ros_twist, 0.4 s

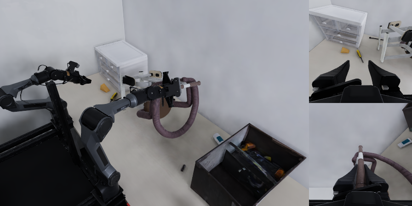R 453 -201 348, 94 16 -31, -19 -52 -83, 16. L 198 328 228, 81 14 -56, 22 -97 8, 51. Camera -182 -852 953, 48 63 -61, 79 -61 0

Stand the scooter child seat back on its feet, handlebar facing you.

right_twist: {linear: {x: 0.027, y: 0.048, z: 0.046}, angular: {x: -0.16, y: -0.03, z: 0.10}}
right_gripper: {position: 0.000}
left_twist: {linear: {x: 0.000, y: 0.000, z: 0.000}, angular: {x: 0.00, y: 0.00, z: 0.00}}
left_gripper: {position: 0.052}
